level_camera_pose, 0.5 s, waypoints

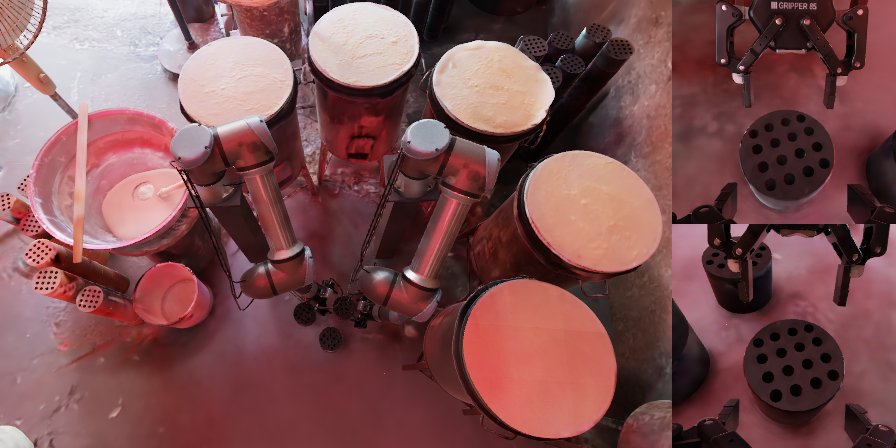R 84 1757 275, -53 83 17, 31 0 95, 88. L -12 1736 306, 53 83 -18, -30 -1 -95, 87. Camera 1834, 0 93 37, 100 0 0
R521939319447583517531500595088 L497934326553583482470499405087

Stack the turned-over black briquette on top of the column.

R518946320447583518530499595088 L500945326553583483470500405088
